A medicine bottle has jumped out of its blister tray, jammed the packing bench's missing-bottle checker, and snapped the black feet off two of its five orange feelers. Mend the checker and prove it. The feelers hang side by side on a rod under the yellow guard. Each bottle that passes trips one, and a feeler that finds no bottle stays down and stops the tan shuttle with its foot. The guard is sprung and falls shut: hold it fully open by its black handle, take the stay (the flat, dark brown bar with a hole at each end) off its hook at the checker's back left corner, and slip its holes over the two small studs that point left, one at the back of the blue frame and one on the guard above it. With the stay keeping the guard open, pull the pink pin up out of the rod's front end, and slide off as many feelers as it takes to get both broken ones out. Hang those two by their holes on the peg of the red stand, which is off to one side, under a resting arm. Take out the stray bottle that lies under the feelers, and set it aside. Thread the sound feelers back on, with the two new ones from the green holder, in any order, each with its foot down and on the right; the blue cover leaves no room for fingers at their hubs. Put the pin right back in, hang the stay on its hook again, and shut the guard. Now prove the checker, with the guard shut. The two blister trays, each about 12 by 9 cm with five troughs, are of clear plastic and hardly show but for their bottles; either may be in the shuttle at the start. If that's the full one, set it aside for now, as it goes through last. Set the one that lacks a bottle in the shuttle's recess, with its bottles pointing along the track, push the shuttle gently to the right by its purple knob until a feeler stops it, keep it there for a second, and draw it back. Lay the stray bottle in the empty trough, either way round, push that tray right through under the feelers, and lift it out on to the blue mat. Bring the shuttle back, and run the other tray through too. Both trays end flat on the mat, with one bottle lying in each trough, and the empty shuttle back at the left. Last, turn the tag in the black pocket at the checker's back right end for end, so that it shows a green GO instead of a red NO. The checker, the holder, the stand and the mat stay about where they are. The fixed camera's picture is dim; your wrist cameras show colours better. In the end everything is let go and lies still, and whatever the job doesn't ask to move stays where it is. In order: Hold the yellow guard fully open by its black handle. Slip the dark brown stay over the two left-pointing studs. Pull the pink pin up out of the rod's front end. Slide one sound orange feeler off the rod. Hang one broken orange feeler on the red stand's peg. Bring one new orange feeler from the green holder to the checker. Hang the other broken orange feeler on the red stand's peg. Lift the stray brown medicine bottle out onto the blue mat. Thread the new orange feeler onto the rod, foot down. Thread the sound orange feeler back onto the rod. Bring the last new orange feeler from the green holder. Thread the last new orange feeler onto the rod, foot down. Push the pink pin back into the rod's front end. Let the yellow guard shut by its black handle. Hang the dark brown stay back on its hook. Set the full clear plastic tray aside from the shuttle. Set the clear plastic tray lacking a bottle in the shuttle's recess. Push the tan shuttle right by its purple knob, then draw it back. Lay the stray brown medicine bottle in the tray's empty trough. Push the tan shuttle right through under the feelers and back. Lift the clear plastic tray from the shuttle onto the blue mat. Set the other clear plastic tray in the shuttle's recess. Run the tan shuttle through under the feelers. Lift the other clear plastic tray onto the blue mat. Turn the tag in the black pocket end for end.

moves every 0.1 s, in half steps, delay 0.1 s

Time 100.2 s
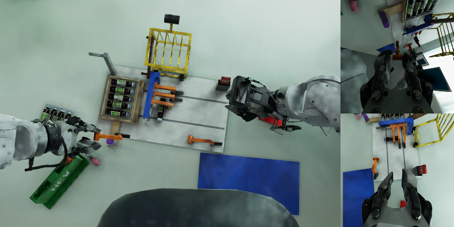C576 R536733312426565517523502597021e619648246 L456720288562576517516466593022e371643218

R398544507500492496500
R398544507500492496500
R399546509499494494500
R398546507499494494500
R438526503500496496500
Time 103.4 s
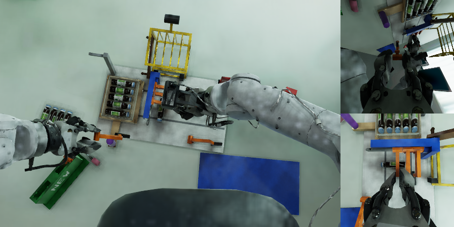C576 R500751316429570512517500599007e593661265 L456720288562576517516466593022e371643218

R499500498500500500493
R496500486500496500493
R495498474500494500493
R495498478
R498500490
hold
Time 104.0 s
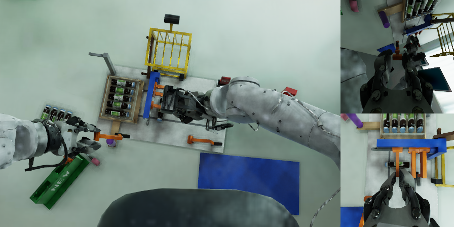C576 R500751313429570510514500599007e594661264 L456720288562576517516466593022e371643218

hold
R494498476
R490498452
R488500436
R488500436
R488500436
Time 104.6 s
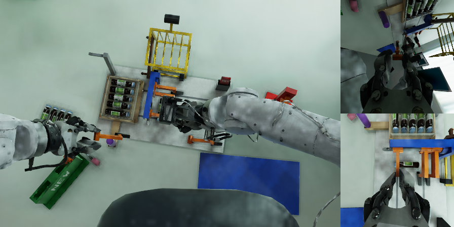C576 R498751305429570511515499599007e597661262 L456720288562576517516466593022e371643218

R487500434
R512488436499500503493
R537476438497502503493
R577462462498506505493
R602452480498508505493
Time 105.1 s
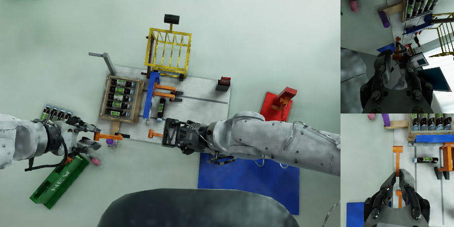C576 R504747289427568511516501599007e609658253 L456720288562576517516466593022e371643218

R615448490498510505493
R613446489499510507493
R614452488499512507493e570474394
R616458487499512507493
R615472490499510507493
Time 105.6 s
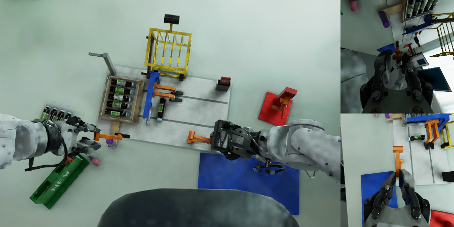C576 R533735286424564516524504597007e627651231 L456720288562576517516466593022e371643218

R613482490500510504493
R616496491500512504493
R615504490498512505493
R617514489495512504493
R616516487498512505493
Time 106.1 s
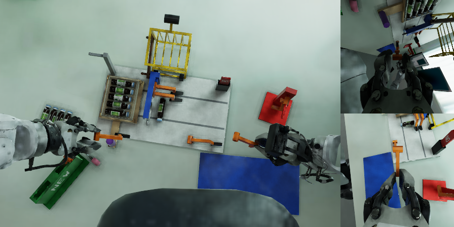C576 R558732283422559521530506595007e633647213 L456720288562576517516466593022e371643218

R611518496497510503493
R607518502495510504493
R580514533499508503493
R554516555
R519506540
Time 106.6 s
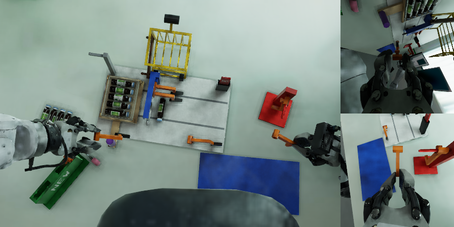C576 R583736288422556526537509593007e634647210 L456720288562576517516466593022e371643218

R508502514
hold
hold
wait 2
R504504509501498502493
R509508520502496506493
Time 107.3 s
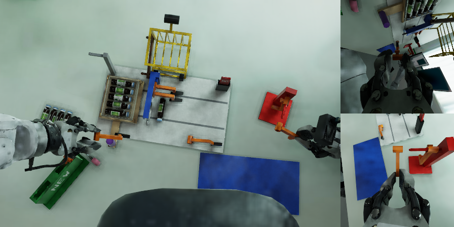C576 R584736290422556526536508593007e633648214 L456720288562576517516466593022e371643218

R509510522
R511508519
R508504518
R508504518
R505502511
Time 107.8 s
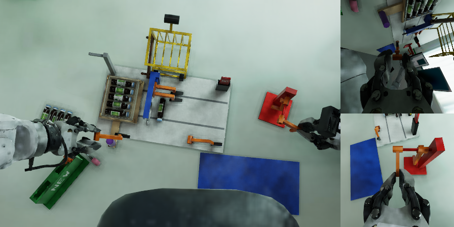C576 R586737296420555525535508593007e632649220 L456720288562576517516466593022e371643218

R502502504
hold
hold
R510500518498500496493
R518500538498500494493
R513500531
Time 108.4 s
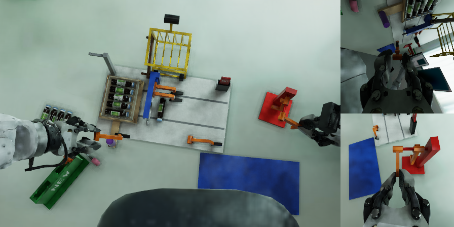C576 R587737298421556524535509593007e631650223 L456720288562576517516466593022e371643218

R506498513
hold
hold
R500500500500502500515
R500500500500502500515
R500500500502500499512
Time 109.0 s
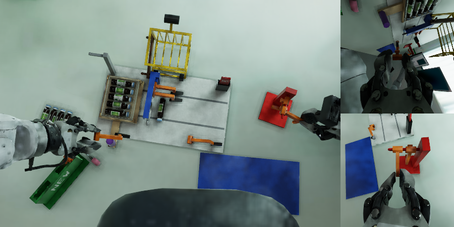C576 R588737301421557525535509593014e630650225 L456720288562576517516466593022e371643218

hold
hold
hold
hold
R529476487497502499500
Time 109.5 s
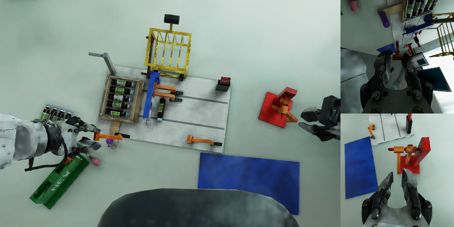C576 R588737301422557525535508593021e631649222 L456720288562576517516466593022e371643218

R556454474
R503474455489516496500
R427502438480528493500
R376512425471528497500
R372514426468530496500
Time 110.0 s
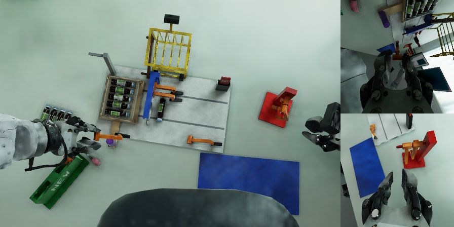C576 R583735290429564530552518584021e634646212 L456720288562576517516466593022e371643218

R372514451470528496500
R375516473470530496500
R374518496470528496500
R375520508470526496500
R380520519472526495500
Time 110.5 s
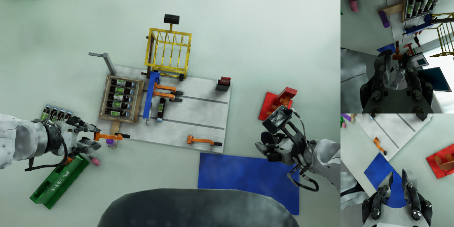C576 R557739287442575532574532559021e632647215 L456720288562576517516466593022e371643218

R381518523472526495500
R381518527472526495500e444546613
R383520531472526495500e430556606
R382520529470528496500
R382520529472528495500
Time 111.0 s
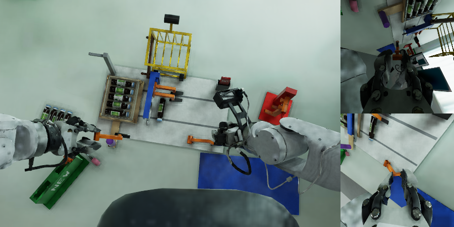C576 R529744294455586525588539527021e619656243 L456720288562576517516466593022e371643218

R382518534473530494500
R383520533472530495500
R383520533472530495500
R384518535472530495500
R428512520484518498500
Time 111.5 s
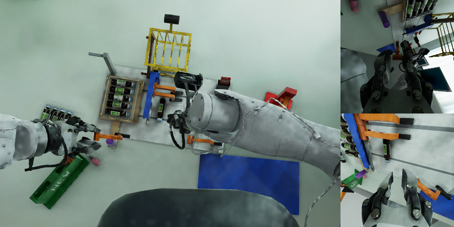C576 R501749303467593513593535491021e593667261 L456720288562576517516466593022e371643218

R472504506496506502500
R502504499
hold
hold
hold
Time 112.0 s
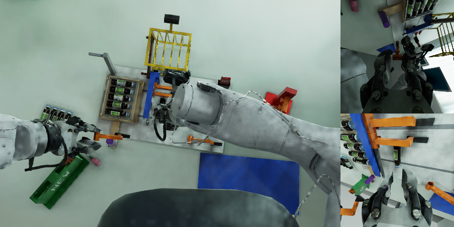C576 R495750305467594511593534485021e584670264 L456720288562576517516466593022e371643218

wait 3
R496518521500500500506
R495534544500500500506
R495538544
R495532533
R496518515
R497508503e490492507
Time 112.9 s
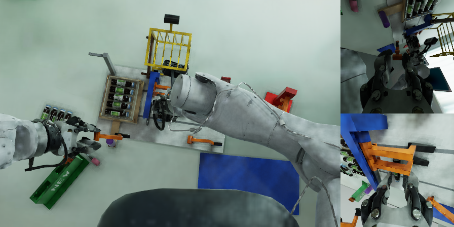C576 R494756313467594511593534484026e578671266 L456720288562576517516466593022e371643218

R497502497e496490506
hold
hold
hold
hold
R498500501500498500480
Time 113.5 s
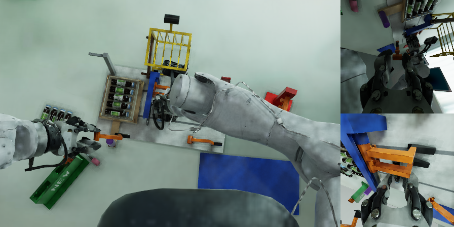C576 R494757313467594511593534484026e577669267 L456720288562576517516466593022e371643218

R498500501500500500480
R501500502500500500488
R501500502500500500491
R500500500500500500491
R500500500500500500491
R500494489
R498488479
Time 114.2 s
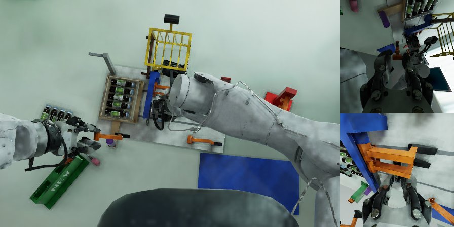C576 R494757312467594510593534485017e578669267 L456720288562576517516466593022e371643218

R509482455501490497490
R522480436503478497490
R555468431508454492490
R580456433510432487490e563400510
R594452440513426484490e559390505
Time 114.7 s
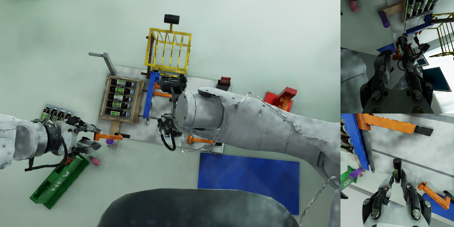C576 R500752298469595505595531509017e587663266 L456720288562576517516466593022e371643218

R597456441514424483490
R596472435513424484490
R594484435513426484490
R593502434511428484490
R588512436511430484490e538472477
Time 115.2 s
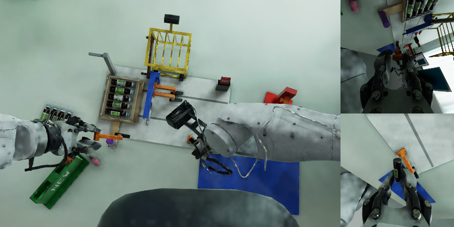C576 R523745281481598499568514572017e599641264 L456720288562576517516466593022e371643218

R588524436511430484490e534484477
R583530434509432485490
R570534446505444487490
R555536457505456491490
R532538478504478494490e506518498
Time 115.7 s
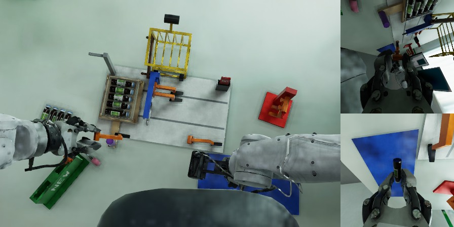C576 R543752267493600500517501599017e605637261 L456720288562576517516466593022e371643218

R512540486499494498490
R501524497
R501508502
hold
hold
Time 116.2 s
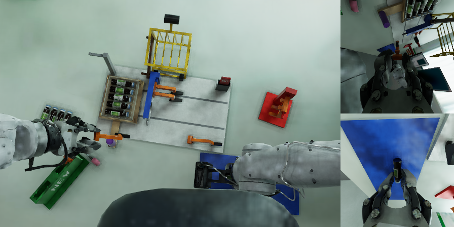C576 R546758264495600500510500599017e605640261 L456720288562576517516466593022e371643218

hold
hold
R498500501500500500514
R498500501500500500512
R498500501500500500508
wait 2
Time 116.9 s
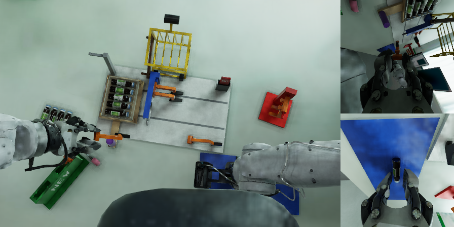C576 R546758264495600500510500599027e605640260 L456720288562576517516466593022e371643219

hold
R491464504503500507500 L546512500
R482428510508498514500 L593524499
R448424527519496533500 L621526492
R417436540527494552500 L616528491
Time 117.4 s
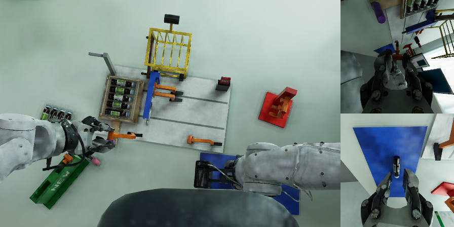C576 R540748267482598507509495599027e611637256 L470724289562576518515465593022e375650226

R413444540527494558500e553520447 L604522488
R414446539526494556500e545532452 L593518484
R413450535526496556500 L554510490
R413450535526496556500 L519504494
R416450538526494556500
